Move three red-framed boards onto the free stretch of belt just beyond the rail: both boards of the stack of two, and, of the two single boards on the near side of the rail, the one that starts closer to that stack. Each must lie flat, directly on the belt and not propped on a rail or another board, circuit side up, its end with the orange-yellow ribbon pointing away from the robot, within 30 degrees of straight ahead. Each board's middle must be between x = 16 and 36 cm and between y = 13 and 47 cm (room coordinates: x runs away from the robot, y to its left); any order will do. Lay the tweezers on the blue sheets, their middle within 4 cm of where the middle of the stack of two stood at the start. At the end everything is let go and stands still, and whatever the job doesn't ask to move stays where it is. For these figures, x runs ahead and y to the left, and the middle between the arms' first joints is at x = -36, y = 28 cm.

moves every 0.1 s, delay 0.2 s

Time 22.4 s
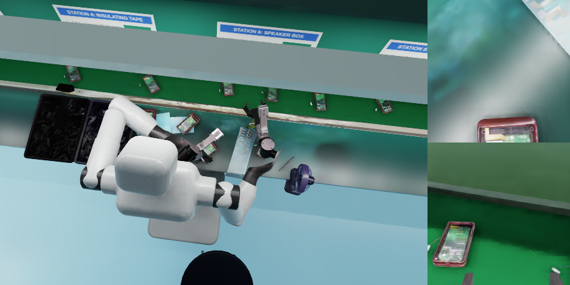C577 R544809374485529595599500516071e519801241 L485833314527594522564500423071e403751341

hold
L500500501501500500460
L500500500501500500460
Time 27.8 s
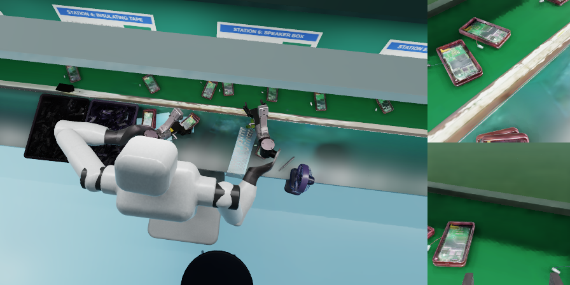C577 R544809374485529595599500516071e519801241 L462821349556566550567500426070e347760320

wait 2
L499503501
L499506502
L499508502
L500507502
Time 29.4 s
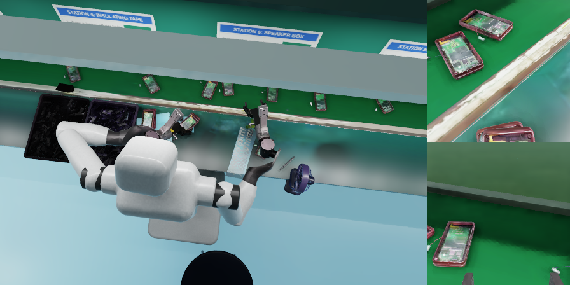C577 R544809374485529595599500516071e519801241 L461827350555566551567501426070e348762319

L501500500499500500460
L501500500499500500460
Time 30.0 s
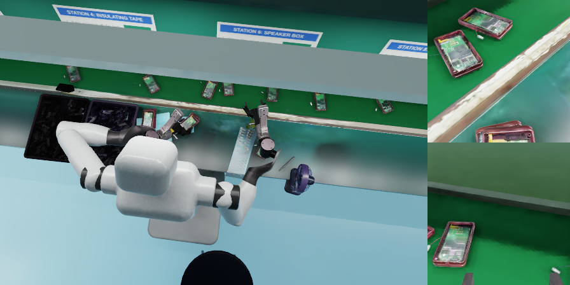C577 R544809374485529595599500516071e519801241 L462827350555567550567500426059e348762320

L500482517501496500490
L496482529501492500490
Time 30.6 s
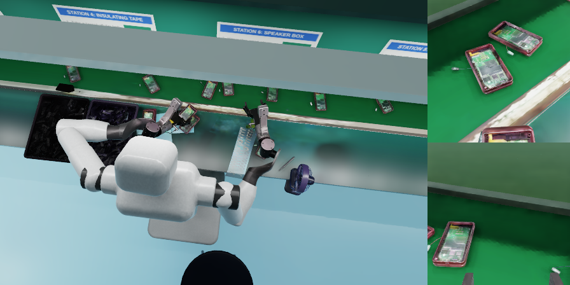C577 R544809374485529595599500516071e519801241 L459821363548567557576500435056e349760322

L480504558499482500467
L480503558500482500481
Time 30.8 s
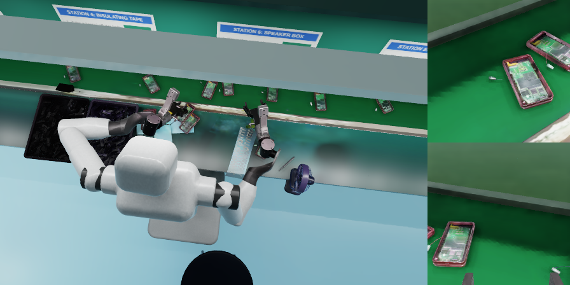C577 R544809374485529595599500516071e519801241 L455820376541566563584500445026e351762322

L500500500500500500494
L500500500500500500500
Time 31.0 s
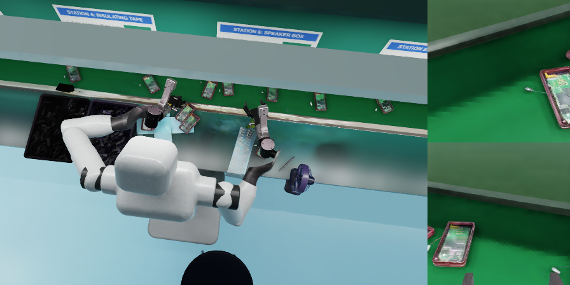C577 R544809374485529595599500516071e519801241 L451821388532567567590500457003e353763323

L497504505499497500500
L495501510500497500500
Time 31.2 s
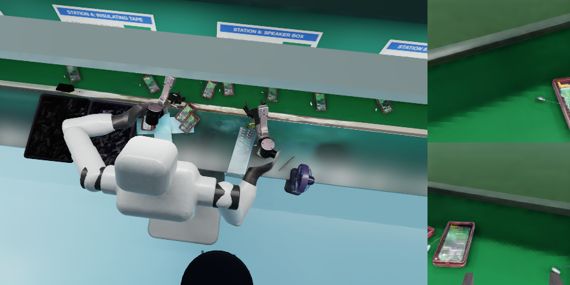C577 R544809374485529595599500516071e519801241 L451821389532566568590500457000e354763324

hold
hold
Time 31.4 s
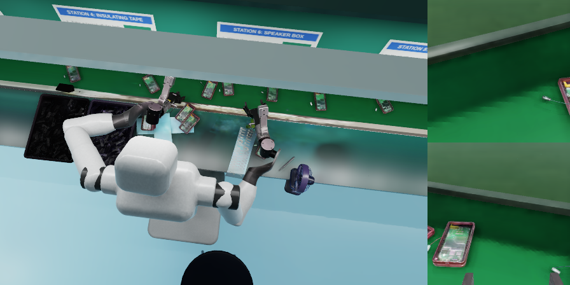C577 R544809374485529595599500516071e519801241 L450822390530567568591500459000e354764324

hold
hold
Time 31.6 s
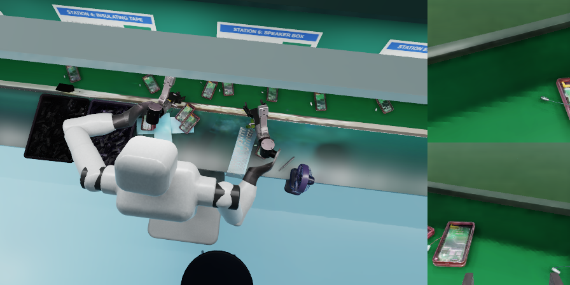C577 R544809374485529595599500516071e519801241 L450822390531567568591500459000e354764324

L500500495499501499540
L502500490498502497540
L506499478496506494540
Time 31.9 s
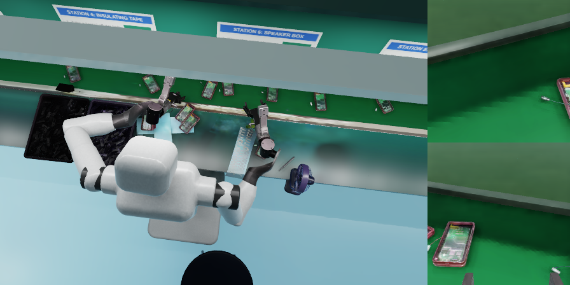C577 R544809374485529595599500516071e519801241 L450822390531567568591499459004e354764324

L508499469495508492540
L507501465494509491529
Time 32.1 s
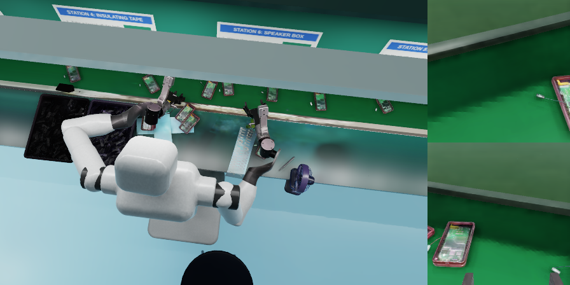C577 R544809374485529595599500516071e519801241 L451821388535567566590496457034e352763323

L507503463493509490516
L505505465494508491500
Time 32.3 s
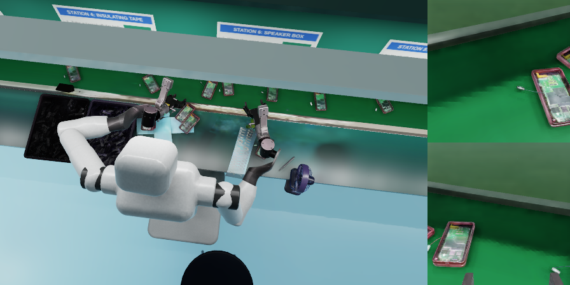C577 R544809374485529595599500516071e519801241 L453821381543567561586489451060e349762320

L505507467494508492500
L504506476496506495500e491504487
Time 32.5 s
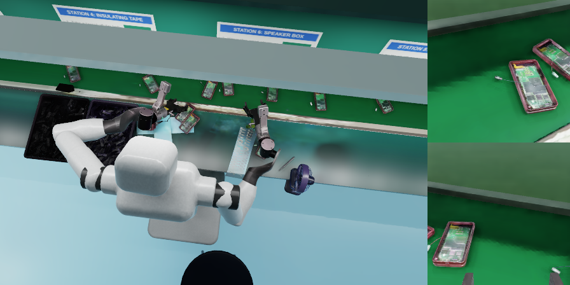C577 R544809374485529595599500516071e519801241 L454821374552566555582480446069e345761317

L502505485497503497500e494505490
L502503491498502498500
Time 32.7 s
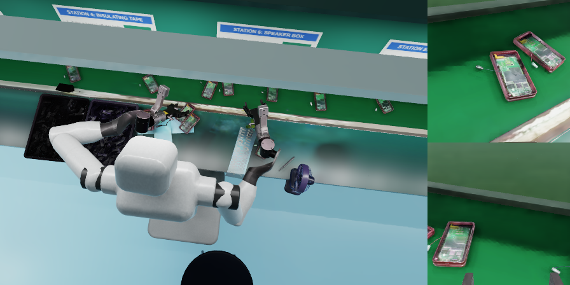C577 R544809374485529595599500516071e519801241 L456822368558565549578474443069e343761314

L500501496
hold
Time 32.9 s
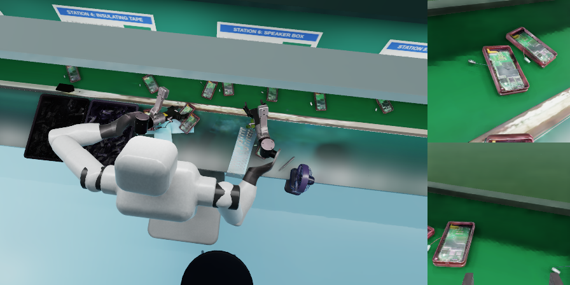C577 R544809374485529595599500516071e519801241 L456823366560564547576472442069e342762313

hold
hold
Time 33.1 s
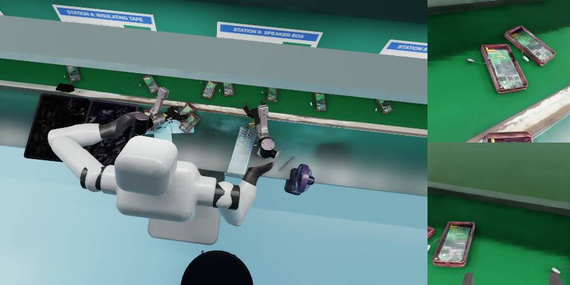C577 R544809374485529595599500516071e519801241 L456823366561564547576471441069e342762312

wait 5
L501503501
L502505502
L502505502
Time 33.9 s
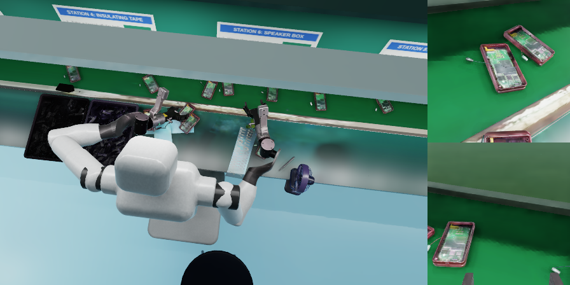C577 R544809374485529595599500516071e519801241 L456823365561564547576471441069e342762312

L502506500
L502507500
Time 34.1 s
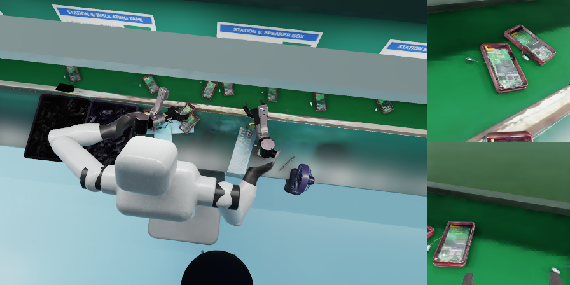C577 R544809374485529595599500516071e519801241 L456824366561564547576471441069e342763313

L502506500
L502506499
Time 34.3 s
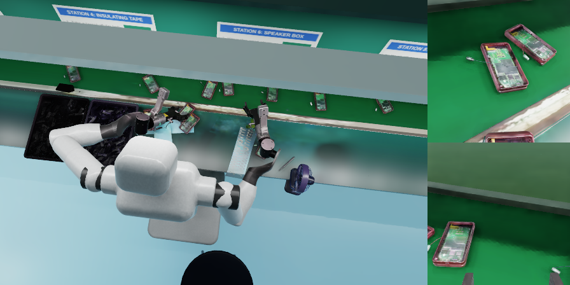C577 R544809374485529595599500516071e519801241 L457825366561564547576471441069e342763313

L502507499
L502506498
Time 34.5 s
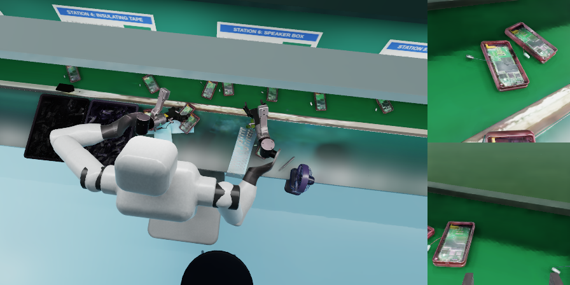C577 R544809374485529595599500516071e519801241 L457826366561564547576471441069e343763313

L502506499
L502507499
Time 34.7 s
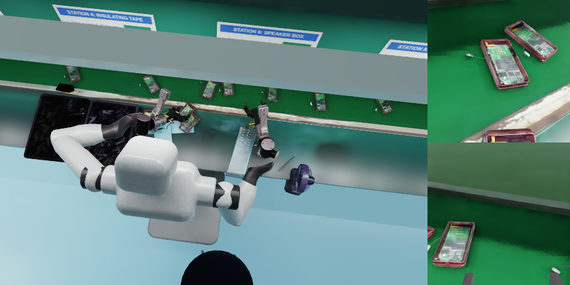C577 R544809374485529595599500516071e519801241 L457827366561564547576471441069e343764313

L501505499
L501502499
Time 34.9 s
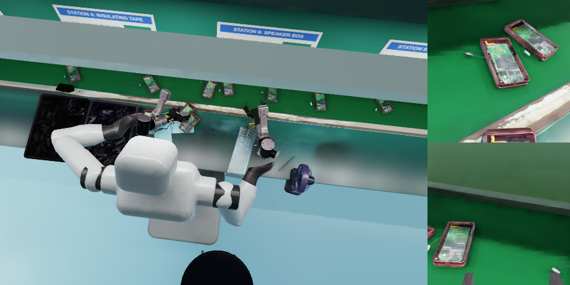C577 R544809374485529595599500516071e519801241 L457828366561564547576471441069e343764313

hold
hold
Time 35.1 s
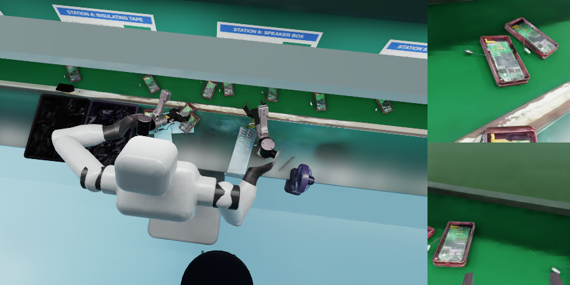C577 R544809374485529595599500516071e519801241 L457829365561564547576471441069e344765313

L501501500500499500460
L501501500500499500460
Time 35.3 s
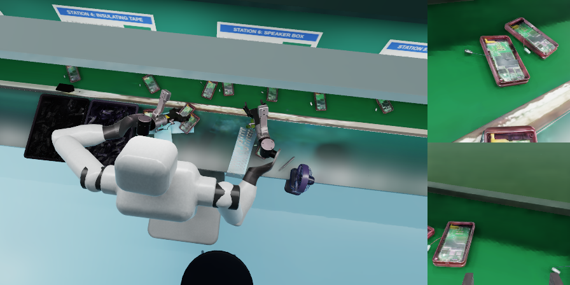C577 R544809374485529595599500516071e519801241 L457829365561564547576471441069e344765313

L500500500500500500460
L500500500500500500460
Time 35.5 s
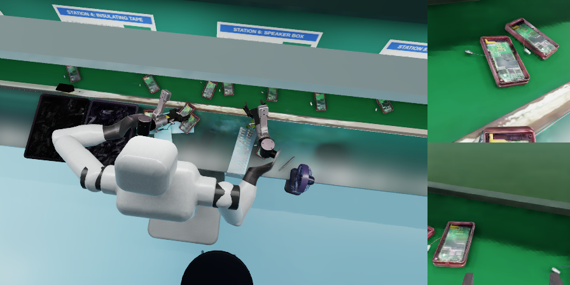C577 R544809374485529595599500516071e519801241 L458829366561564547576471442059e344765313

L501494501500500500460
L502488502
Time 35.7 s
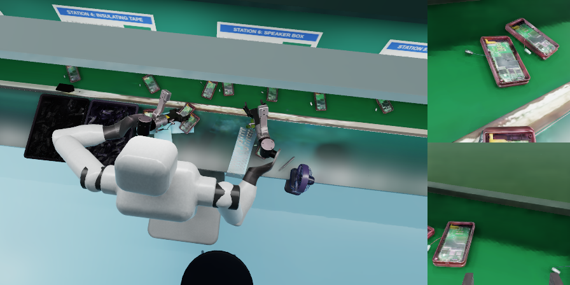C577 R544809374485529595599500516071e519801241 L458829366561564547576471442059e344765313

L500482514501497501490
L497478525502494502490
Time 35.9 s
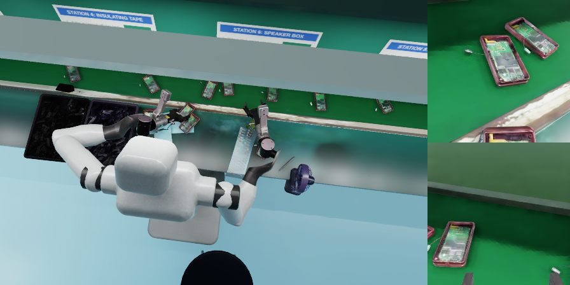C577 R544809374485529595599500516071e519801241 L458828365560565546576471442059e344765313

L491483540504490505490
L485491551504487507490
